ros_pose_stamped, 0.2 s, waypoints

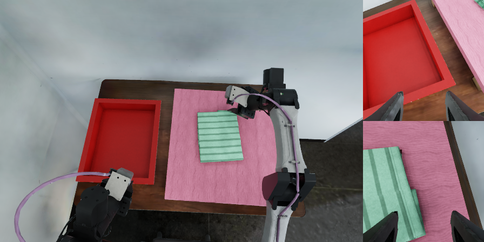R 546 -138 198, 33 58 -74, 95 -18 27, 50. L 220 209 244, 75 -14 -65, -29 -95 -14, 40. Camera 101 24 951, 43 3 -90, 7 -100 0
right_pose: {position: {x: 0.5455, y: -0.1384, z: 0.1979}, orientation: {x: -0.690, y: -0.629, z: -0.339, w: 0.113}}
right_gripper: {position: 0.0499}
left_pose: {position: {x: 0.2204, y: 0.2085, z: 0.2444}, orientation: {x: 0.893, y: -0.164, z: 0.420, w: 0.000}}
left_gripper: {position: 0.0395}

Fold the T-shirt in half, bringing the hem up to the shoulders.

right_pose: {position: {x: 0.5708, y: -0.1493, z: 0.2148}, orientation: {x: -0.694, y: -0.603, z: -0.384, w: 0.085}}
left_pose: {position: {x: 0.2205, y: 0.2085, z: 0.2446}, orientation: {x: 0.893, y: -0.164, z: 0.420, w: 0.000}}
left_gripper: {position: 0.0404}
